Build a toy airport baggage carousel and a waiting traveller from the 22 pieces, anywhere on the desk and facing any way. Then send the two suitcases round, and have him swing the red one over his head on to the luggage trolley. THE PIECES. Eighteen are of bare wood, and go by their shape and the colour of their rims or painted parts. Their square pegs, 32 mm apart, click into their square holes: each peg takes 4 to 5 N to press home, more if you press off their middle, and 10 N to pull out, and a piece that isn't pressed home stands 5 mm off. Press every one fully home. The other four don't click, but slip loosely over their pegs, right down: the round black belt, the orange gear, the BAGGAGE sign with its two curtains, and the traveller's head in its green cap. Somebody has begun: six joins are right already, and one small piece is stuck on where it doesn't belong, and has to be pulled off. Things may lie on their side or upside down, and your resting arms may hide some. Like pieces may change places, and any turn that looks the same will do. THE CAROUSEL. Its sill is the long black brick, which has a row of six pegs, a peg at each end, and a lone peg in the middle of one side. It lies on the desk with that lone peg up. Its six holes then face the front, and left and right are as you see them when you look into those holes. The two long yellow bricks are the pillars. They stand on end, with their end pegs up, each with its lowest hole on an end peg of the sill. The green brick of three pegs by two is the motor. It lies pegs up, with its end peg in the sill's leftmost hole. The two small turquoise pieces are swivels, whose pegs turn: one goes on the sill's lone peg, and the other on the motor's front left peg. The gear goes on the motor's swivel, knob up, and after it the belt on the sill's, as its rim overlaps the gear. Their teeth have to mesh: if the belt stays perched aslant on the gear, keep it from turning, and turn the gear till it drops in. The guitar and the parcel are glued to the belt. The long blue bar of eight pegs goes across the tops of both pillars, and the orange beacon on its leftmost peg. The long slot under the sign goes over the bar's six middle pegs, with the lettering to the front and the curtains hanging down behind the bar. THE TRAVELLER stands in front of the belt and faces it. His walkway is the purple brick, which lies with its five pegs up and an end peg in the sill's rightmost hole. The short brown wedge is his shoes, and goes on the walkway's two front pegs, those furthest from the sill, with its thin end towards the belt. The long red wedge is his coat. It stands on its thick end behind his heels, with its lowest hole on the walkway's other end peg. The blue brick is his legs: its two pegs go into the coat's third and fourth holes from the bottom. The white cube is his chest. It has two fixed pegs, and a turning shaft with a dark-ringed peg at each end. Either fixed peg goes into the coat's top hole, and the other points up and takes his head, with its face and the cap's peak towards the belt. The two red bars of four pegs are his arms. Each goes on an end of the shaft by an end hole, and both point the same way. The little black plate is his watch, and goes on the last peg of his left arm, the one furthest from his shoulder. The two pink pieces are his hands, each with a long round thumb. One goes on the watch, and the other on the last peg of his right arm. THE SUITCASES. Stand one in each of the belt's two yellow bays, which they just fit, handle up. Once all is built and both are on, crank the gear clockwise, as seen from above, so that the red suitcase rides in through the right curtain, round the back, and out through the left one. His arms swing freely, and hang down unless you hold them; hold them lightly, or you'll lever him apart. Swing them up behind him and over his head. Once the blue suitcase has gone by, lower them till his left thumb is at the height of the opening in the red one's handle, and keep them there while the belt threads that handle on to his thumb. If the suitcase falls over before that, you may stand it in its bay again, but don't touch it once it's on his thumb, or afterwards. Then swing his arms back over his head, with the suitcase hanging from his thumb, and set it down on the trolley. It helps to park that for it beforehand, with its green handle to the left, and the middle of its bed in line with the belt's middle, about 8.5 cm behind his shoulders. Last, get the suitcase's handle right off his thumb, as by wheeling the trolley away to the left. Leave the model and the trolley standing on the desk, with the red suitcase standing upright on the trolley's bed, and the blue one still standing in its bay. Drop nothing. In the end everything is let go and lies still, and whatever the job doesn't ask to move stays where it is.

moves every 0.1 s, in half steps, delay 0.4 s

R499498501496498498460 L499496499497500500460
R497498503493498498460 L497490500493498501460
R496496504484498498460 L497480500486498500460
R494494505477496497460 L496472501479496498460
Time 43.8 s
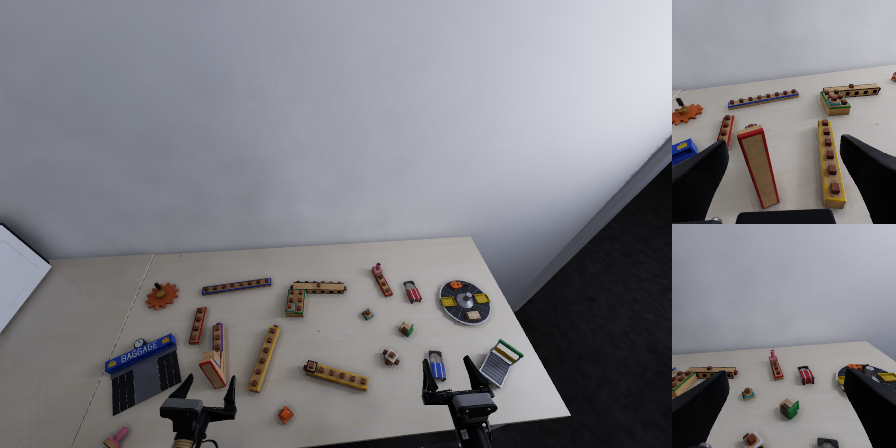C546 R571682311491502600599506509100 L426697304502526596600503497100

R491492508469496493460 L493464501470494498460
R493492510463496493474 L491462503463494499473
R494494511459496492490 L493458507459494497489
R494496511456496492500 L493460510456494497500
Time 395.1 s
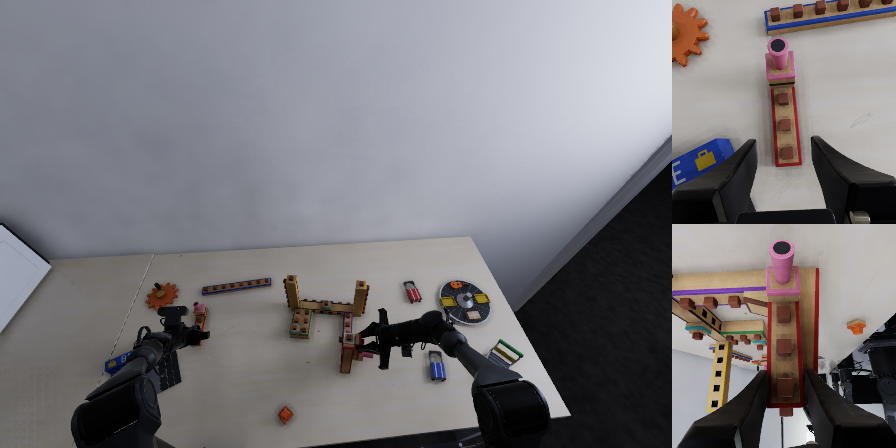C546 R521707330422562508489499401031 L388727345493584554600502509048

L511532479490494490500
L512532481490494490500
L512532481492494488500
L512530481493496490500
L512530481493496490500
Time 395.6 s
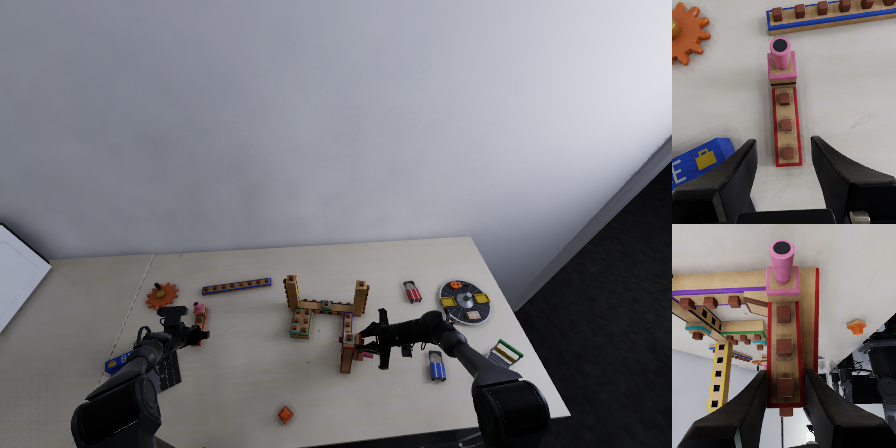C546 R521707330422562508489499401031 L388727345493584554599503510048

L513530482492494488500
L515532481492494488500
L513532479492492488500
L512532481492494488500
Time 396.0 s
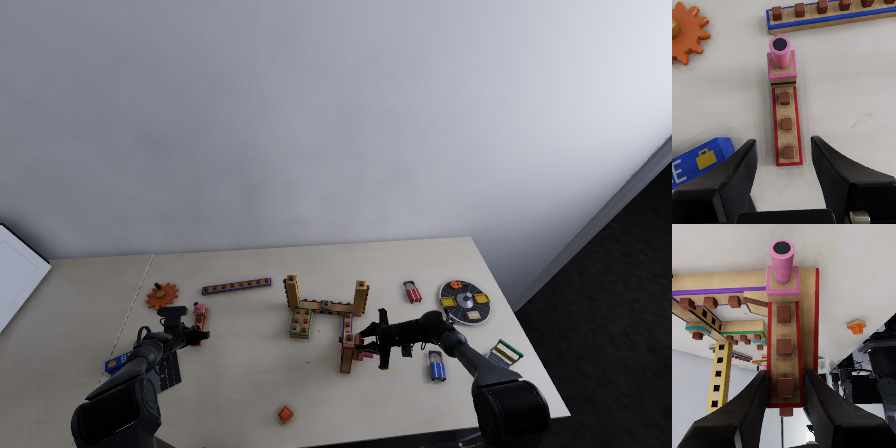C546 R521707330422562508489499401031 L388727345493584554600503509048

L512532481490494490500
L512532481490494490500
L512530481492494488500
L512530481493494490500
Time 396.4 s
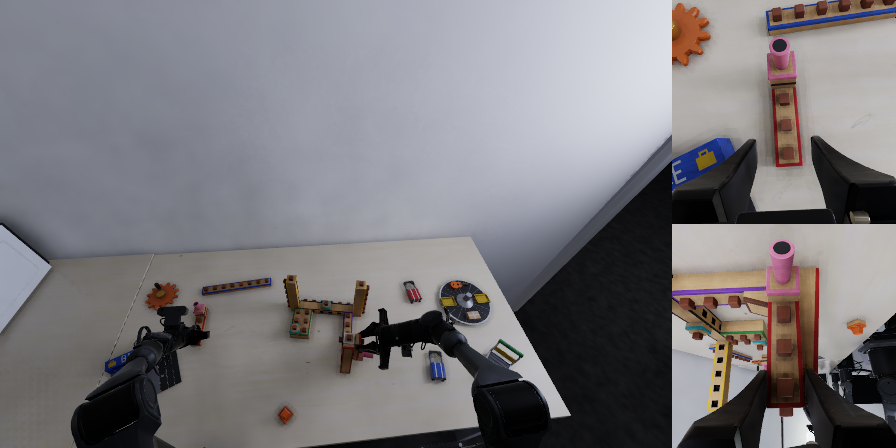C546 R521707330422562508489499401031 L388727345493584554600503509048

L513530482493496490500
L513530482492494488500
L512530481492494488500
L512530481492494488500
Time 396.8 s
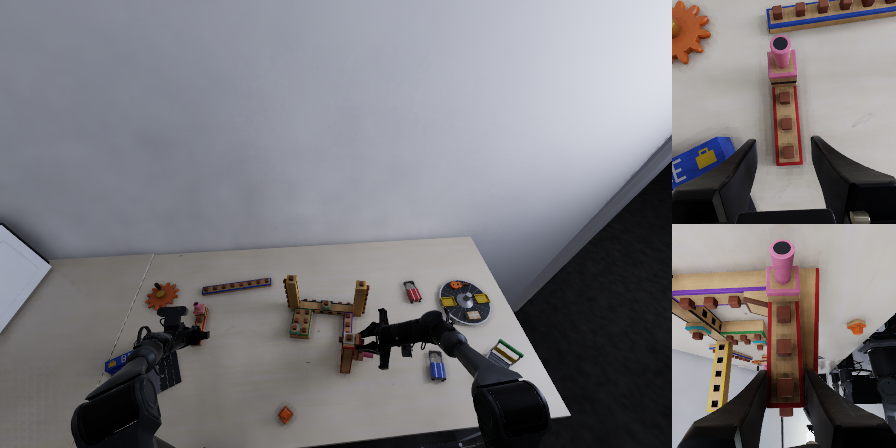C546 R521707330422562508489499401031 L388727345493584553600503509048

L512530481492494488500
L513530482490494490500
R499498501508500500490 L514552489490494490500
R499498501516500499490 L511574495489492488500
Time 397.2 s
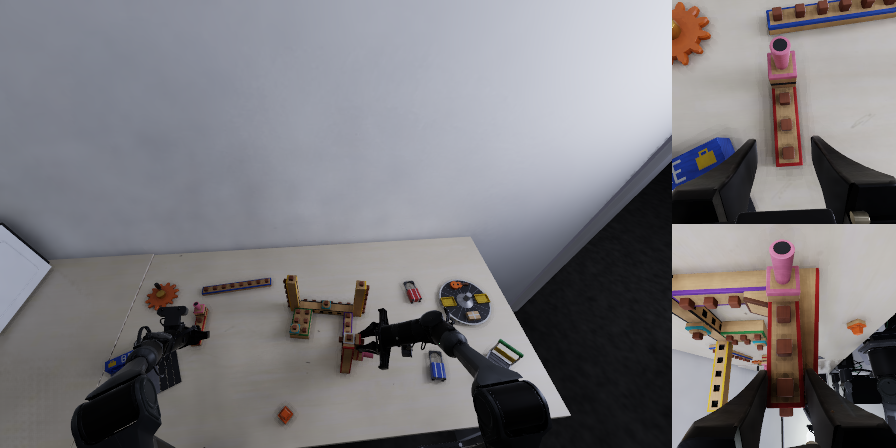C546 R521707330422562508489499401031 L388727345493584554600503509048

R498500504528500498490 L510584502489492488500
R498500504535500497490 L510580505492492488500
R498500504533500497490 L510562502493492490500
R500500503530500497490 L509548497493492490500
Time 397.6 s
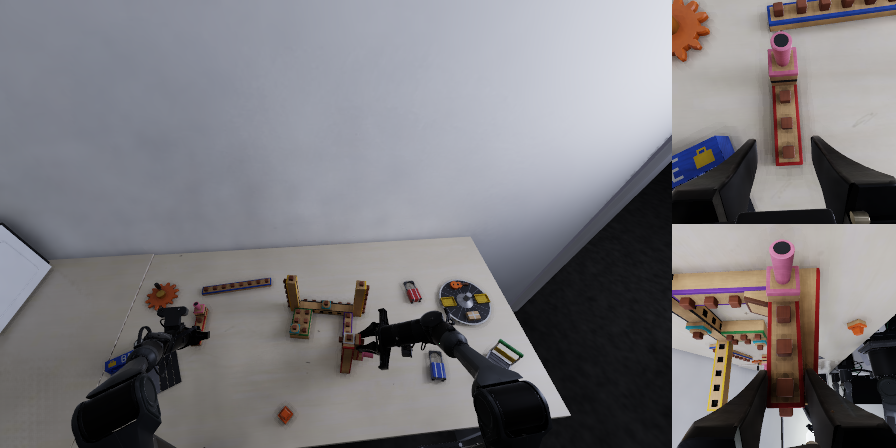C546 R521707330422562510489502401031 L388730345493585552599502510048

R500500503517500498490 L510536493493492490500
R500500503510500499490 L512530489495494491500
L513528488495494491500
L513526488495494491500
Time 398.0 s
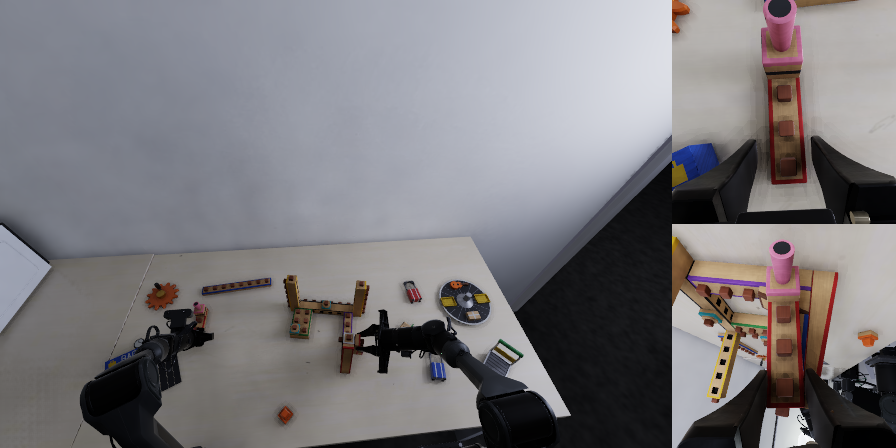C546 R521707331423561520490519402031 L388738348494586550599501511048

L513528485493494490500
L513528485493494490500
L515526483493494490471
L513526485493494490471
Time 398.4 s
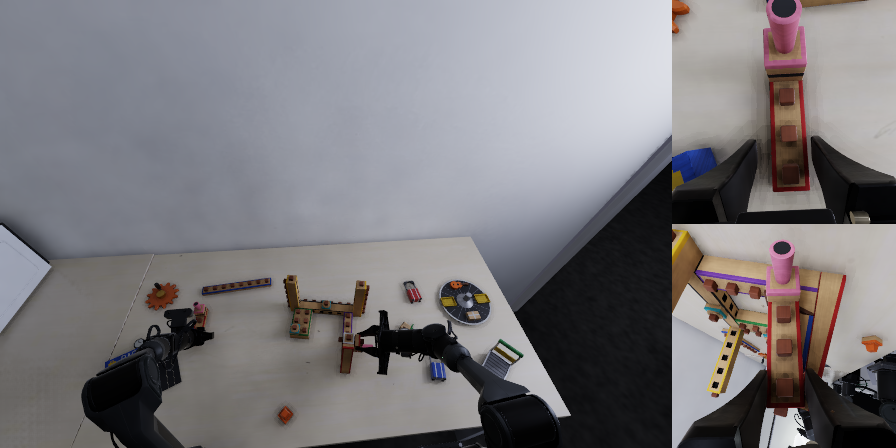C546 R521707331423560522490523403031 L387738348493586551599501511048

L513526485493494490484
L513526485495494491488
L513526485493494493488
L513526485493496493488
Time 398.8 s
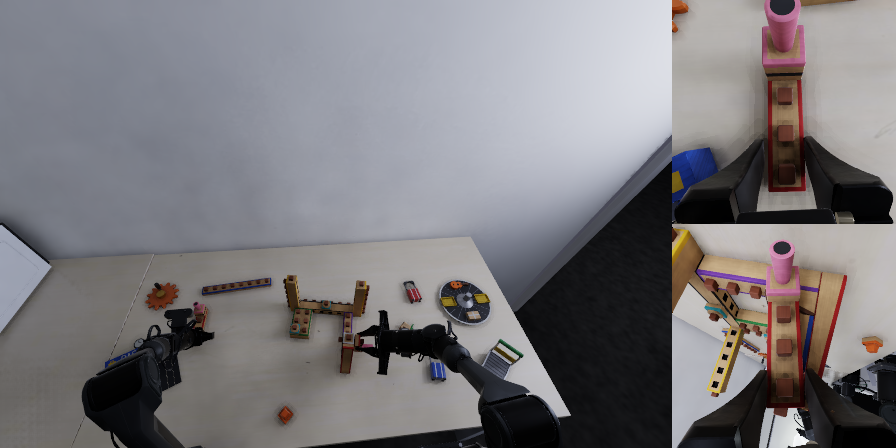C546 R521707331423560522490523403031 L387739348493586551599501512031

L515520483493494490490
L515516483493494490490
L516506485493496490490
L513496485495496491490
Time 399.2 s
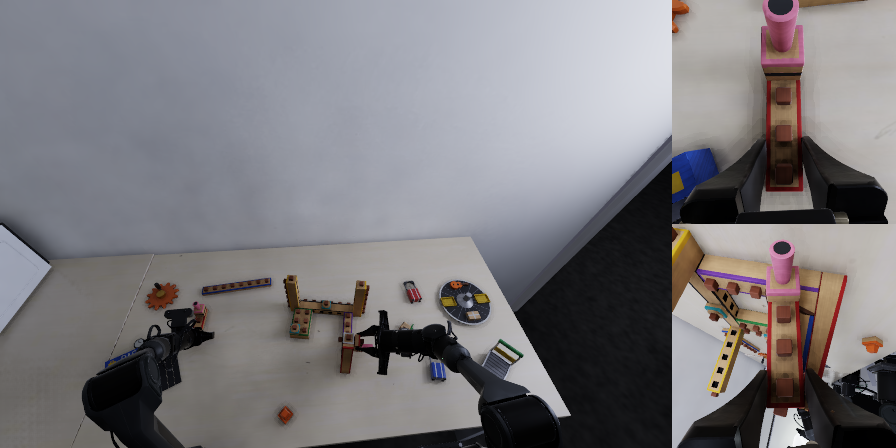C546 R520707331423560522490523403031 L387739348493586551599501512031

L532478487496494484490
L548464490498490477490
L571464488498486469490
L587470484498486463490
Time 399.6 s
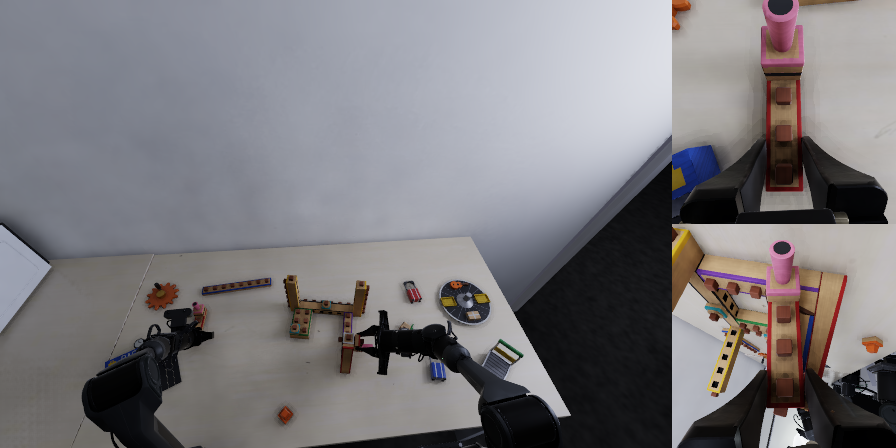C546 R520707331423560522490523403031 L387738348493587550599501513031

L587480481495486463490
L591488472493486460490
L594490466490484460490
L587494464488484461490
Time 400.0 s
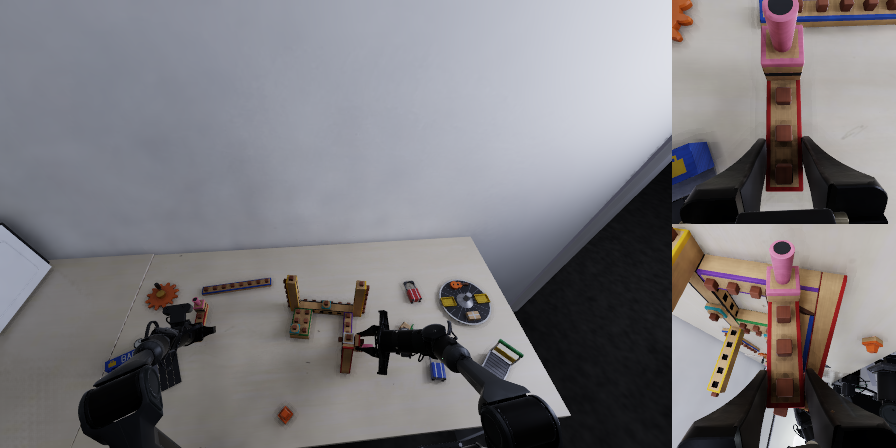C546 R520707331423560522490523403031 L394728349499585552598491517031

L589494460487484460490
L589492457486484461490
L586494457484486463490
L586494454483486461490
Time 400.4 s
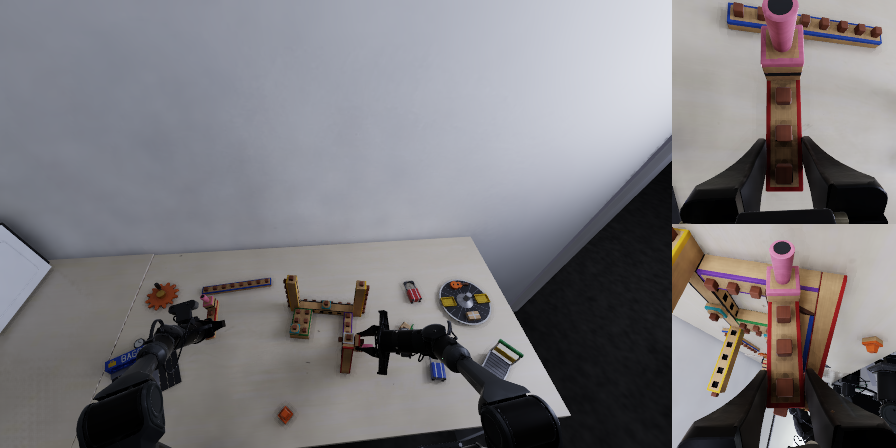C546 R520707331423560522490523403031 L407722347510584553594475523031

L588494450483486461490
L582496450481488463490
L584496449480488461490
L585494447479486460490
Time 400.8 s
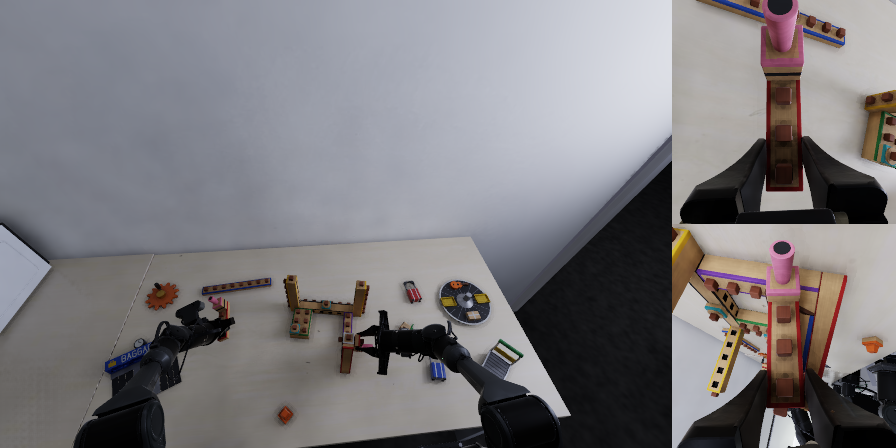C546 R520707331423560522490523403031 L419717344520583551587461530031

L579496450478488463490
L581496449474486461490
L585494447473486460490
L572498454474488464490
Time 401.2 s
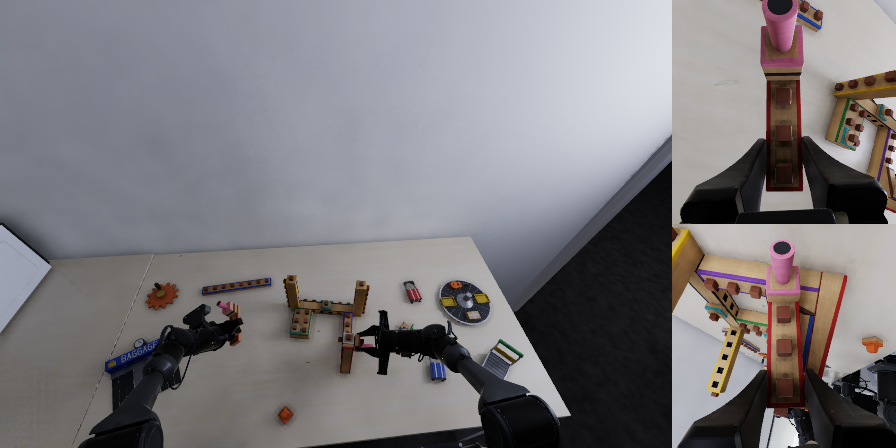C546 R520707331423560522490523403031 L430713338530582549579450536031

L575498454471488464490
L581496451469488461490
L565500458473490468490
L568498458470490465490
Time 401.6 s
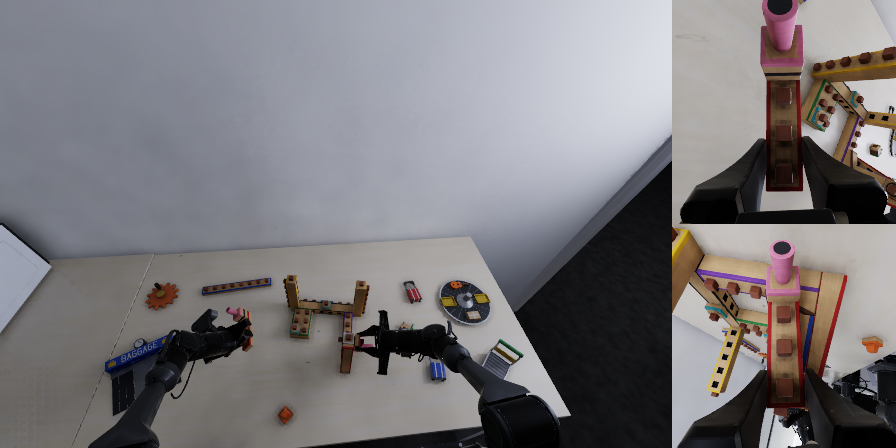C546 R520707331423560522490523403031 L441709333541580544568441544031

L575496460466490464490
L586492460460488458490
L590488464457488458490
L588488477457488458490
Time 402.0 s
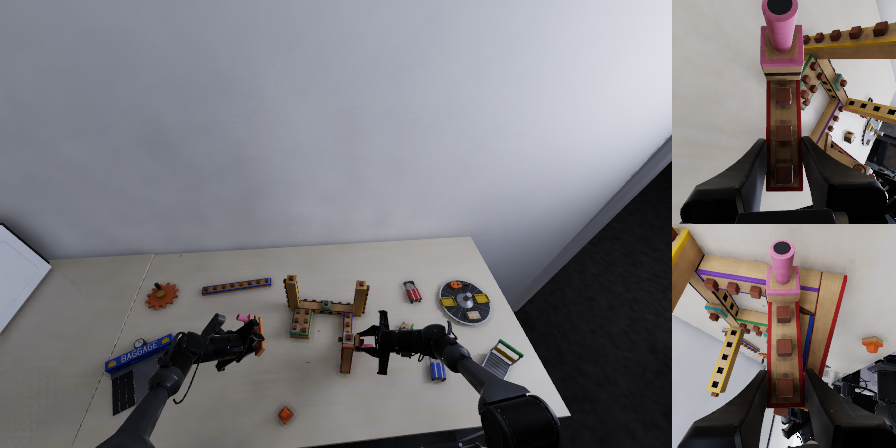C546 R520707331423560523490523403031 L450706329550578539557437552031

L587490487456488459490
L586496498452488460490
L587498508452488460490
L589504515452488463490
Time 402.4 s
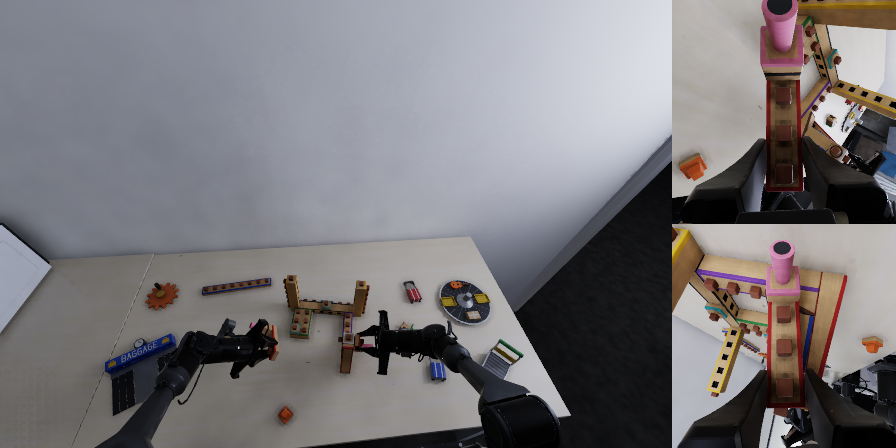C546 R520707331423560523490523403031 L463702325562573529543437565031

L589508521452486463490
L589512521450486465490
L590516520450488467490
L563514509461492476490
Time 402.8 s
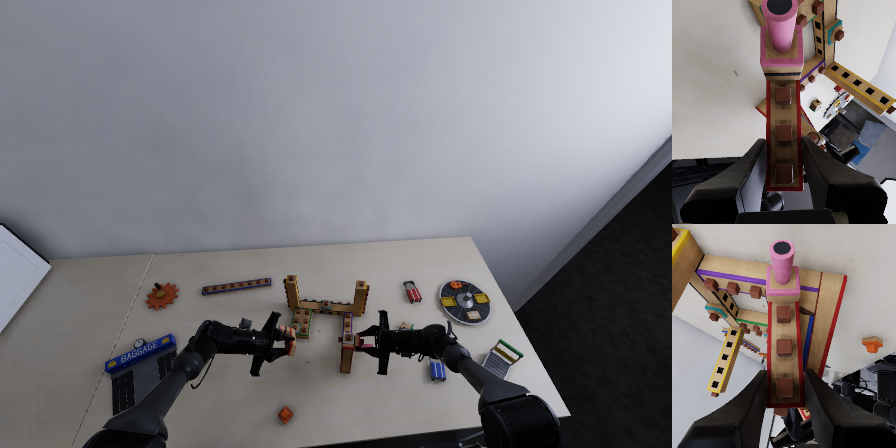C546 R520707331423560523490523403031 L476701327573565519529445578031

L558516506464492479490
L554518504465492481490
L551520501467492482490
L542524498471494484490
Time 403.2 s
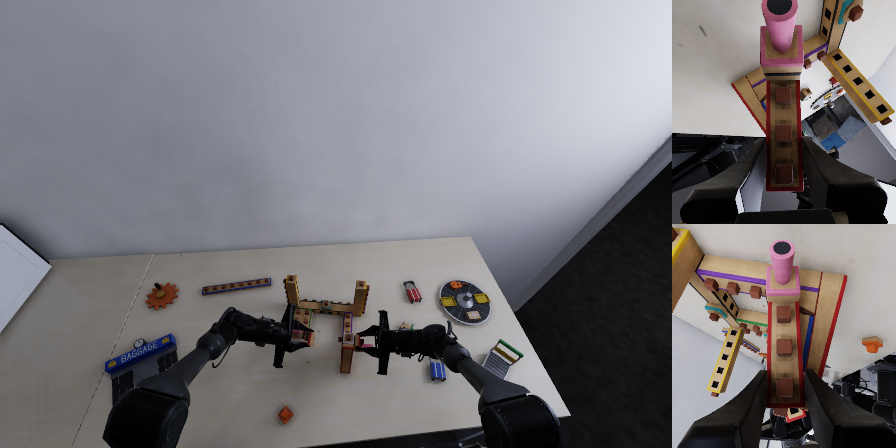C546 R520707331423560523490523403031 L489702332581558512517458589031

L537526495474496486490
L531526495478496488490
L527522494480496491490
L520518492483496491490
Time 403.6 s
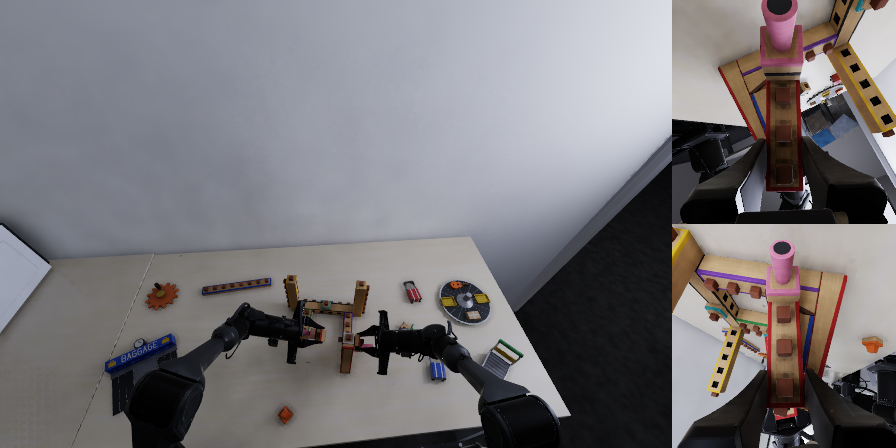C546 R520707331423560523490523403031 L495704334584553508512467594031

L514520492486498494490
L513524493487498495490
L513528490487498495490
L514528492489496494490
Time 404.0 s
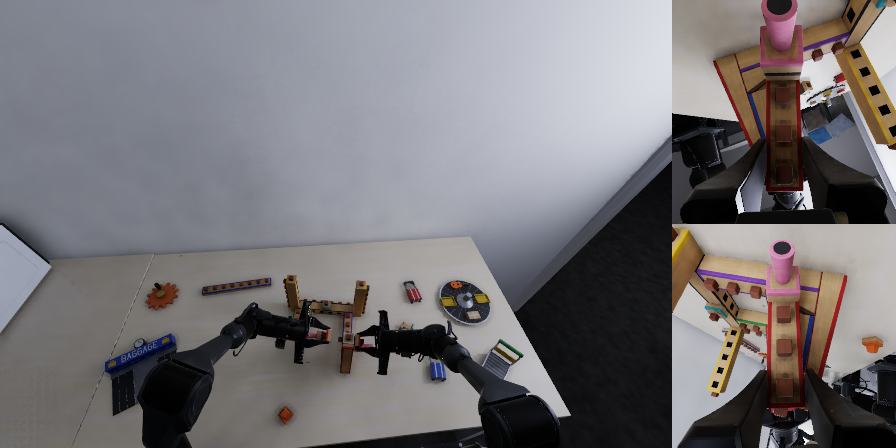C546 R520707331423560523490523403031 L499706334586551506510471595031

L510524493489496494490
L506520492489496497490
L502520490487496498490
L503518489486496497490
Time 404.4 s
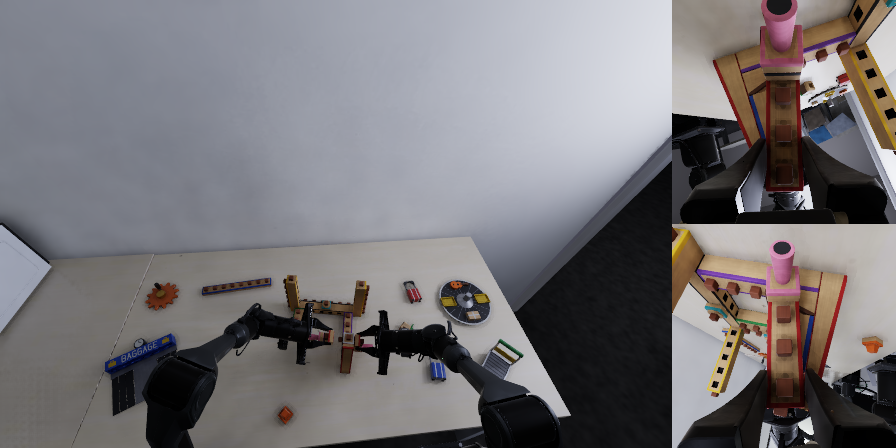C546 R520707331423560523490523403031 L501708334586551506510472595031

L503518489486496497490
L502518487486498497490
L502518487486498497490
L502518487486496497490
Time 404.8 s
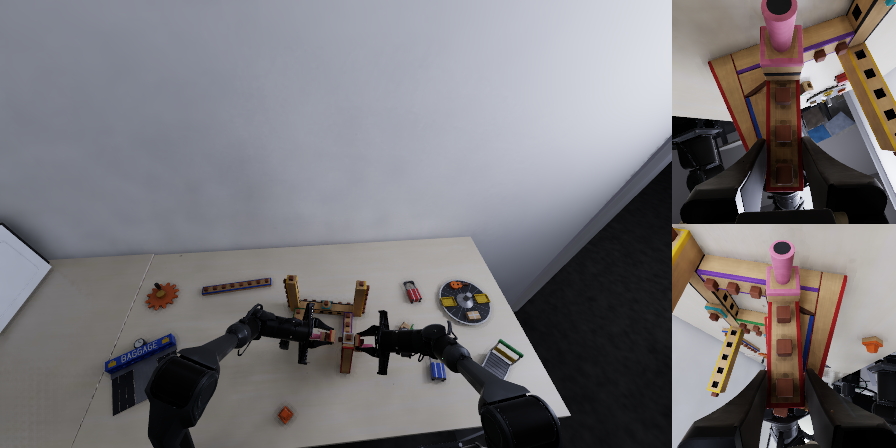C546 R520707331423560523490523403031 L501708335586550506510471595031

L503518489486496497490
L502518487486498497490
L502518487486498497490
L503518489486496497490
L502518487486496497490
L502518487486498497490
L502518487486498497490
L502516487486496497490
L503516489486496497490
L502518487486498497490
L502518487486498497490
L503516489486496497490
L502518487486496497490
L502518487486498497490
L502518487486498497490
L503516489486496497490
L503516489486496497490
L508518485482496498490
L512520481477498499490
L510520482477498499490
L506518486482498498490
L503518489484498498490
L503516489487498498490
L503516489487498498490
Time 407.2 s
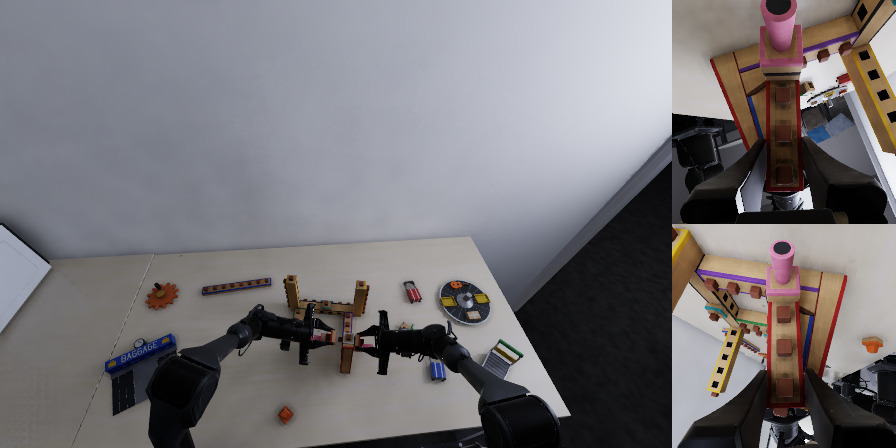C546 R520707331423560523490523403031 L502709334586551505509475596031

L502516487487498498490
L502516487487498498490
L503516489487498498490
L502516487487498498490
L502516487487498498490
L503516489487498498490
L503516489487498498490
L502516487487498498490
L502516487487498498490
L503516489487498498490
L503516489487498498490
L503516489487498498490
L502516487487498498490
L502516487489498497490
L502514490490500498490
L502514490490500498490
L502514490490498498490
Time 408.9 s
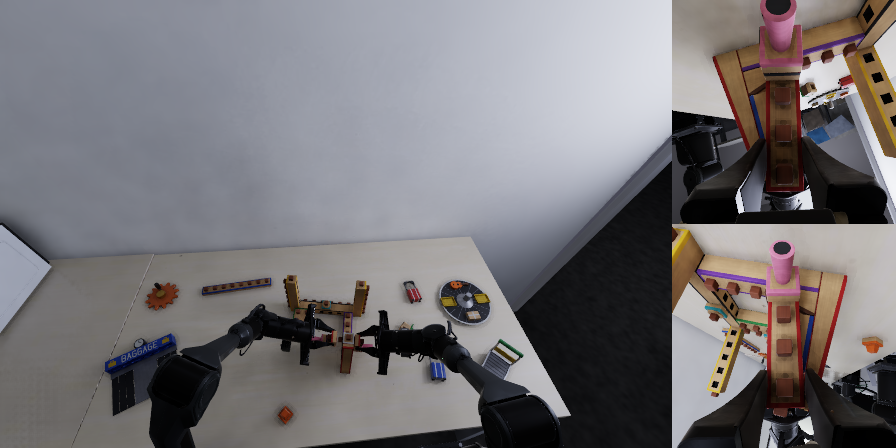C546 R520707331423560523490523403031 L502709334586551505509476597031

L502512490490498498490
L502510490490500498490
L502510490490498498490
L503510489490500495490
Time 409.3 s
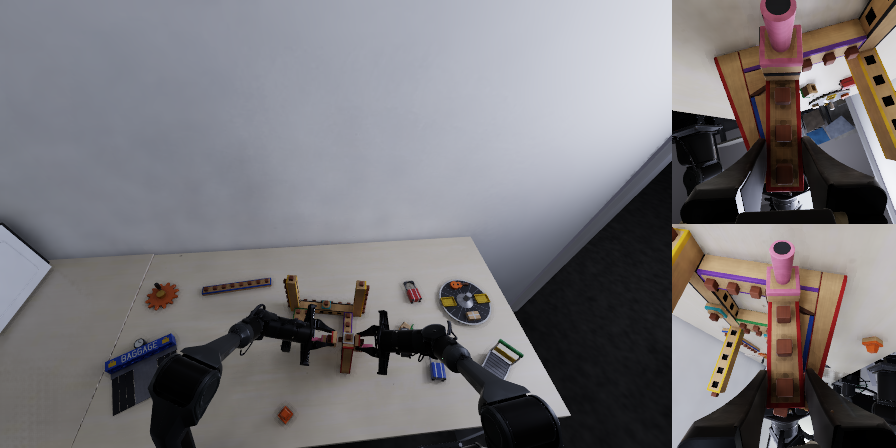C546 R520707331423560523490523403031 L502710334586551504509477597031

L506510486489500494490
L506510486487500495490
L505508487489500494490
L505508487490500495490
L505508487490500495490
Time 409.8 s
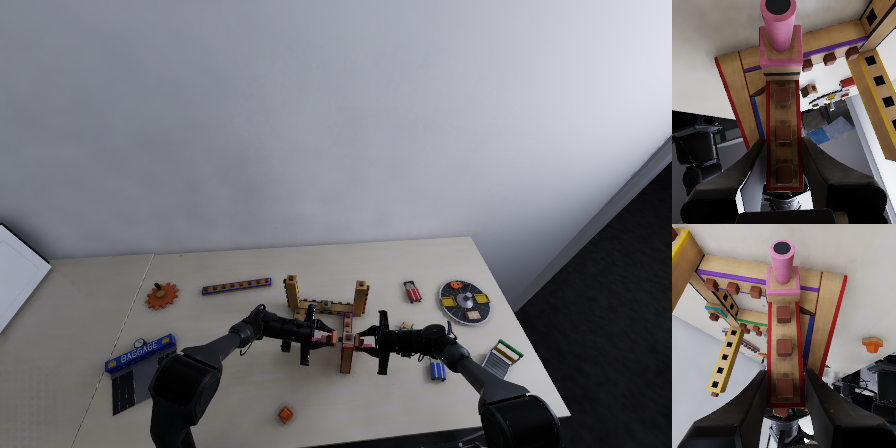C546 R520707331423560523490523403031 L502710334586551504509477597031

L503508489490500495490
L503508489490500495490
L503506489490500495490
L503506489490500495490
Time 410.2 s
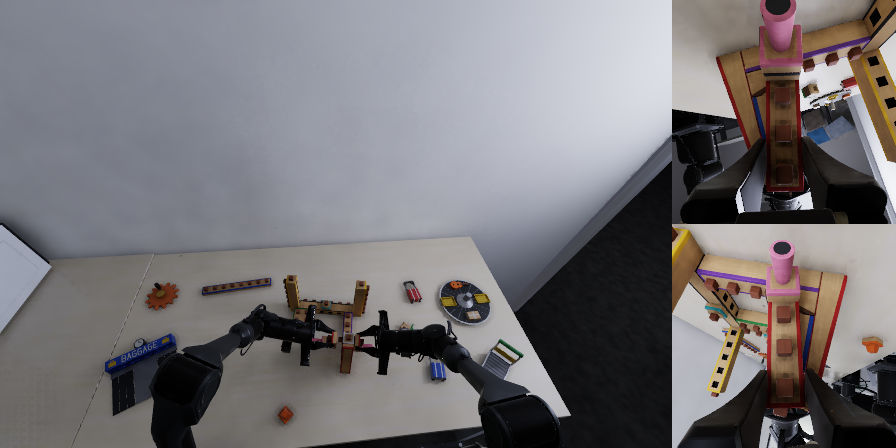C546 R520707331423560523490523403031 L503710333586551503509478597031

L503506489490500495490
L503506489490498495490
L502506490490498495490
L502508490490500495490
L503508489490500495490
L502506490490498495490
L502506490492498497490
L502508490492498497490
L502508490490498495490
L502506490490498495490
L502506490492498497490
L502508490492498497490
L502508490492498497490
L502508490492498497490
L502508490492498497490
L502508490492498497490
L502506490492500497490
L502504493493500498490
L502502496
L502502496
L502502496
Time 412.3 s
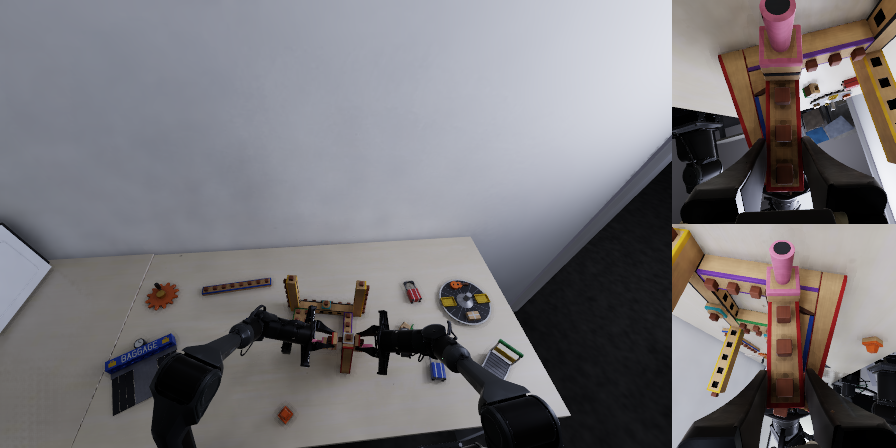C546 R520707331423560523490524403031 L503710333586550503508480598031

L503502497
L503502497500502500490
hold
hold
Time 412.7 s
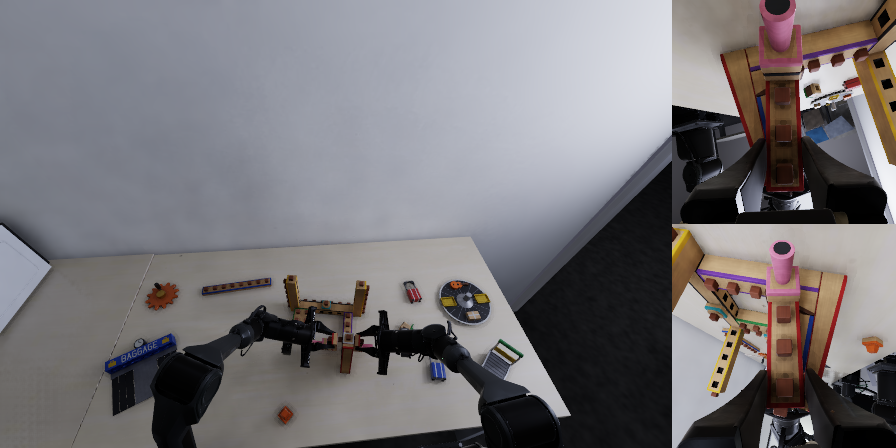C546 R520707331423560523490524403031 L503711332586550502509481598031

L504502499
L508500500
L511500500
L513500502
L510500502
L510498502
L511498500
L511500500
L510498502
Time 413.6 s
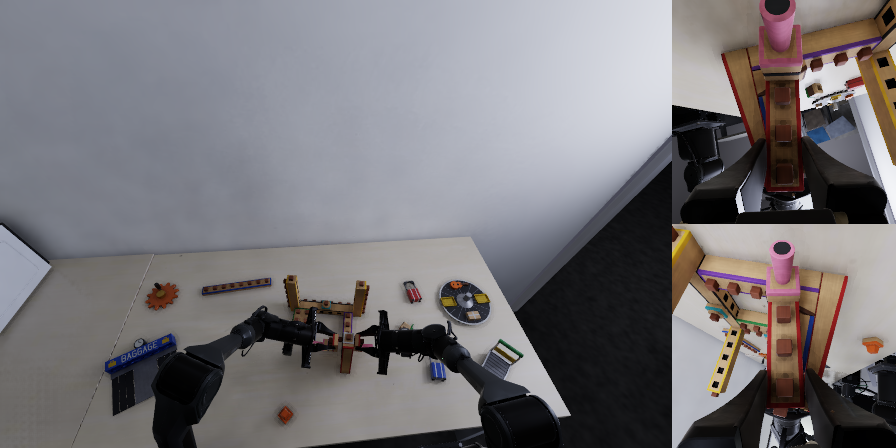C546 R521707331424560523490524403031 L503711332586550502509481598031

L510498499
L510500499
L510500499
L508498500
L510498499
L510500499
L510500499
L510498499
L508498500
L508498500
L510498499
L510500499
L510500499
L510498499
L508498500
L510500499
L510498499
L510498499
L510498499
L510498499
L503496503
L497494506
L493492507501502499490
L494492508
L496494507
L498494507
L503494506
L505494506
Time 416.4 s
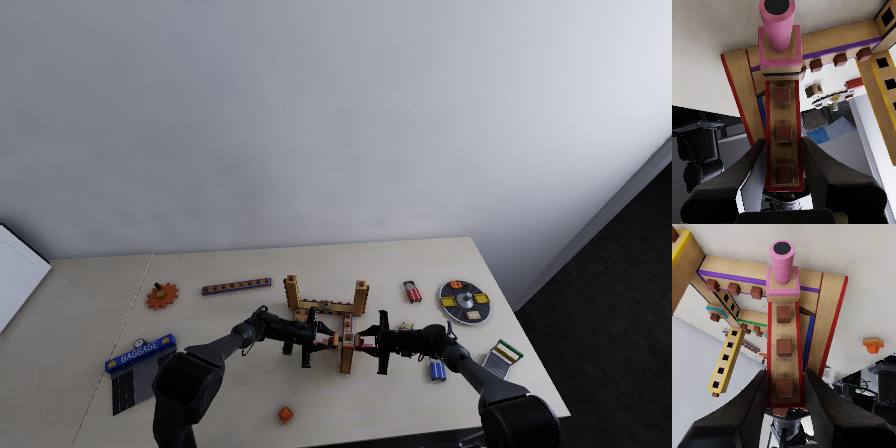C546 R521707331424560523490524403031 L504711332586551502509481598031

L507494504
L507494504
L510494505
L510494505
L508494503
L507494504
L508494503
L508494503
L507494504
L508494503
L508494503
L504494504
L500492506
L500492506
L498490507503500500490
L498490507
L498490507
L498492507
L498490507
L498492507
L498492507
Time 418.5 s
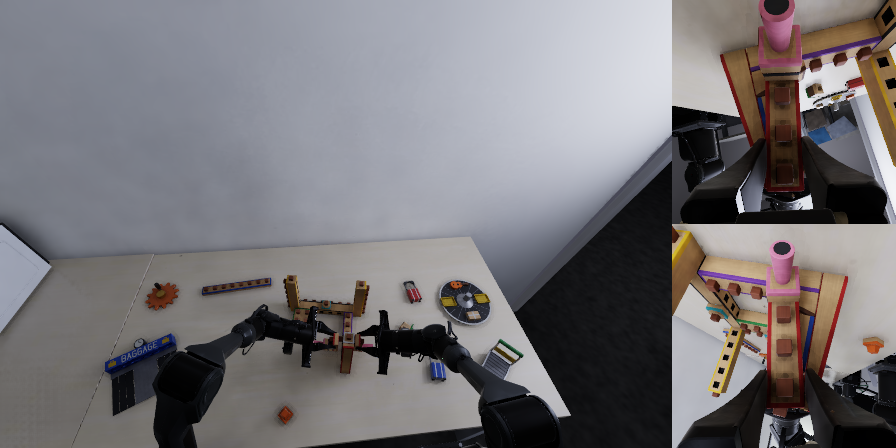C546 R521707331424560523490524403031 L504711332586551501510481598031

L498492507
L498492507
L497492506
L497492506
L498494504
L497496500
L497496500
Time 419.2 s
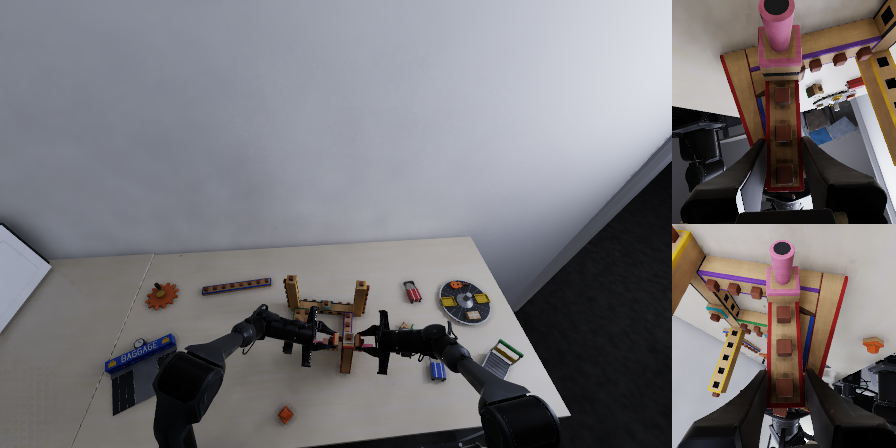C546 R521707331424560523490524403031 L504711333586551501510480597031

L497496500
L499496501
L497496500
L497498500
L499498501
L497496503
L497496500
L497496500
L497498503
L499496501
L497496500
L497498500
L499498501
L497496500
L500496500
L504498499
L507498499
L509498497
L504498499
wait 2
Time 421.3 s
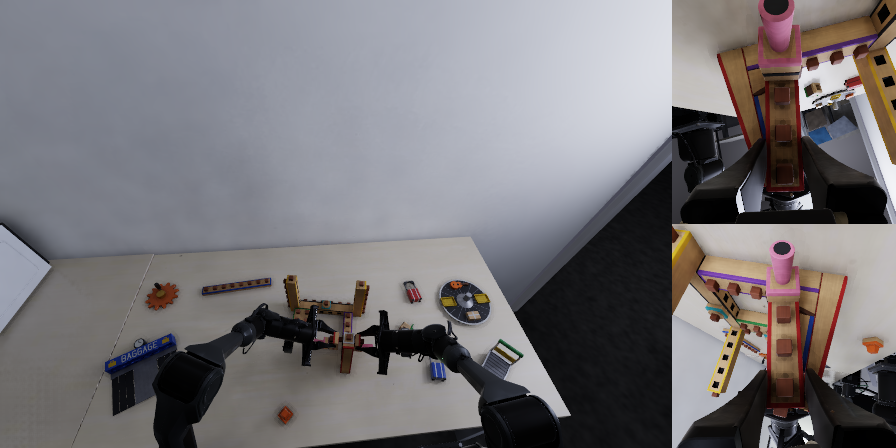C546 R521707331423560523490524403031 L504710333586551501511480597031

hold
L504498499
L507498499
R497496497499500501490 L513496496
R493494496499498501490 L517494492500502497490
R490492493498496504490 L520492489
R489492491 L519492488499504496490
R485490490498494504490 L520490486499506496490
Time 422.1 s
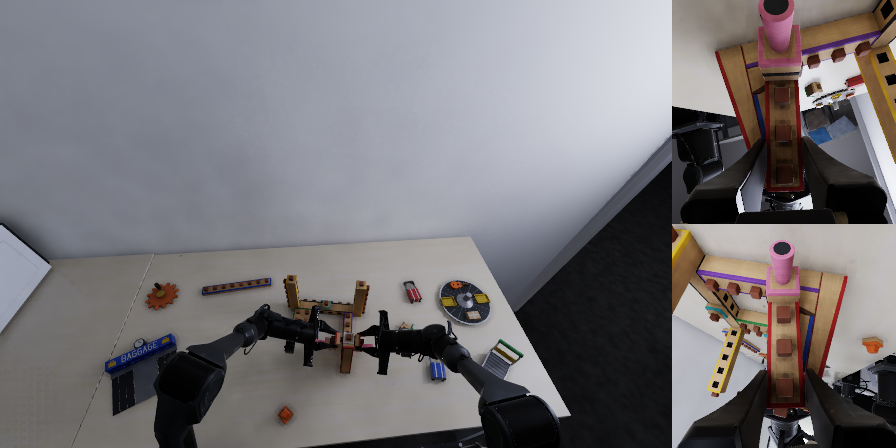C546 R521707331423560523490524403031 L505710333586551502510480597031

R482488487498494507490 L522486482499508493490
R478484485498492507490 L525484480499508493490
R478486485498492507490 L525484480499508493490
R479486487498494507490 L523484481499508493490
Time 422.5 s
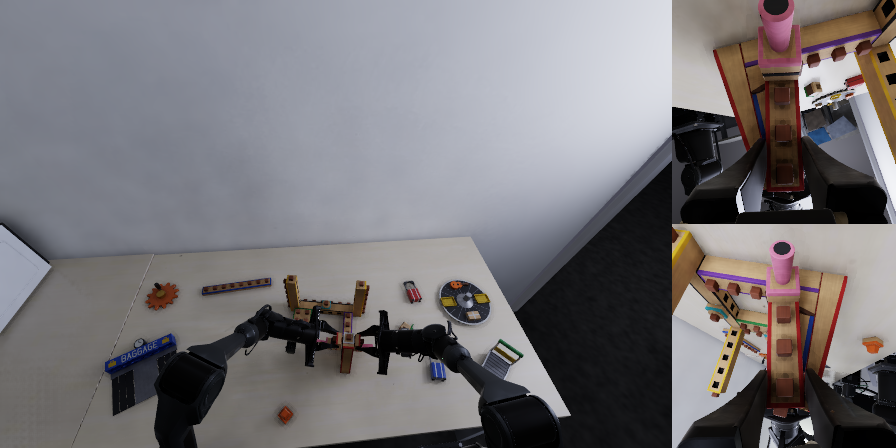C546 R521707331424560523490523403031 L506710333586551502510479597031

R479486487498492507490 L523484481499508493490
R479486487498492507490 L523484481499508493490
R481486485498492507490 L523484481499508493490
R479486487498492507490 L523484481499508493490
R479486487498492507490 L523484481499508493490
R479486487498494507490 L523484481499508493490
R485490490498494504490 L517490486499506496490
R490494493498496504490 L513492490
R495494494500498503490 L509494495500504497490
R497498497500498500490 L504496496500502497490
R503500500 L501498499500500500490
R506502503500502497490 L497502503
R508504503 L494504505501498501490
R507504502 L496504504
R506504503 L496502504
R506504503 L496502504
R506504503 L496504504
R506504503 L496504504
R506504503 L496502504
R506504503 L496502504
R506502503 L496502504
R504502502 L496504504
R504502502 L496504504
R504502502 L496504504
R504502502 L496502504
R504502502 L496502504
R504502502 L497502503
R504502502 L497502503
R504502502 L497502503
R504502502 L497504503
R504502502 L496504504
R504502502 L497502503
R504502502 L497502503
R504502502 L497502503
R504502502 L497502503
L497502503
L497502503
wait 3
L500502500500500500532
L500502500500500500532
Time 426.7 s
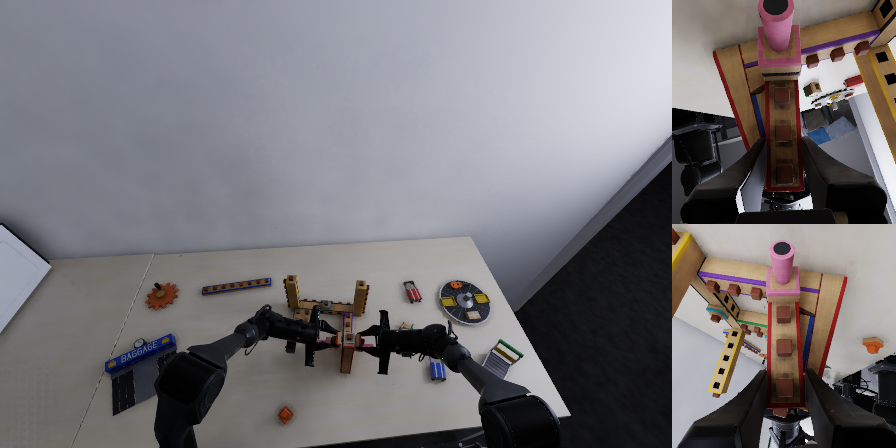C546 R521707331424560523489523403031 L506710333586551503510479597031

L501502499500500500522
hold
hold
hold
hold
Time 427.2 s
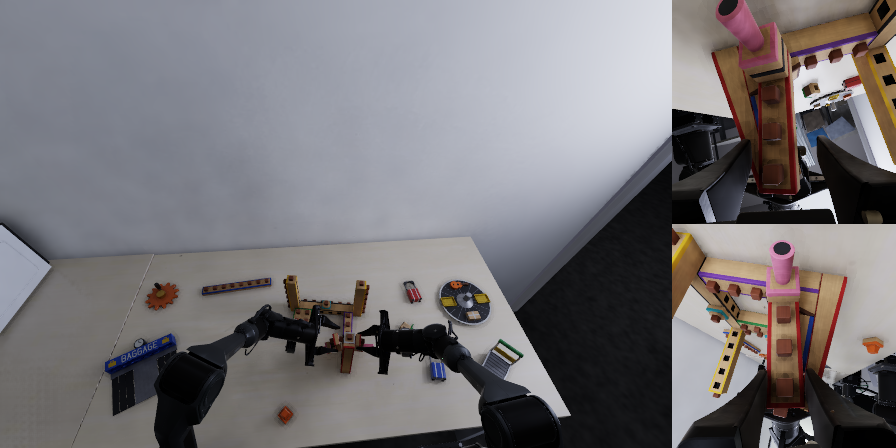C546 R521707331424560523490523403031 L506710334586551504509479597061

R499500499493500501490
R499500499487500501490
R500500497474500502490
R500500497465500503490
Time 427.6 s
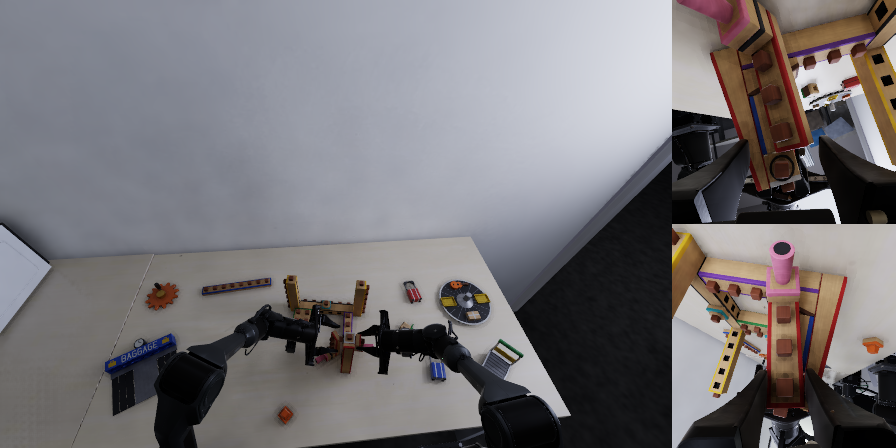C546 R521707331424560523490523403031 L506710334586551504508479597061

R500500497467500503490
R500500497472500502490
R499500499483500502517
R499500499489500502517
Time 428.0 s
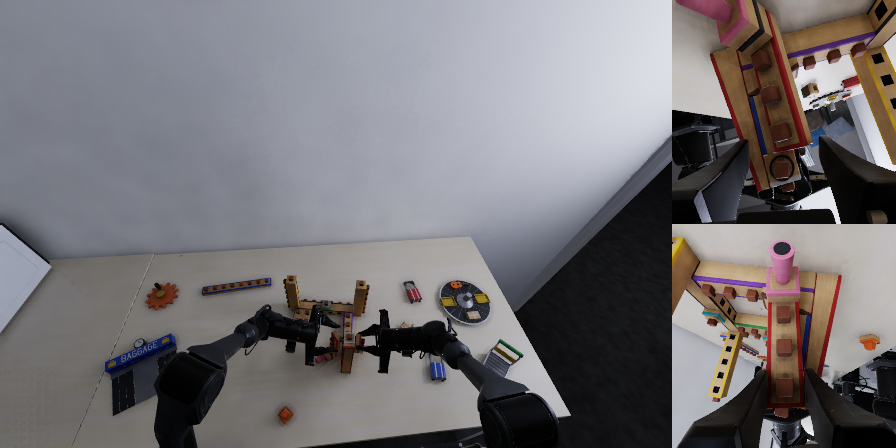C546 R521707331424562517490514401031 L506710334586551504509478597061

R499498499494500503512
R492490500
R489486500
R489486500
